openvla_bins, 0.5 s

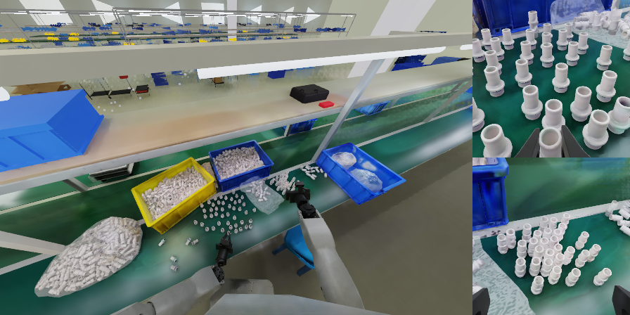R 373 204 848, 10 -34 94, 99 -9 -13, 89. L -49 479 834, 22 -55 81, 97 17 -15, 16. Base. Camera 980, 1 -69 -72

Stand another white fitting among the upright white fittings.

128 128 128 128 128 128 252 127 127 134 130 128 127 0 128 128 128
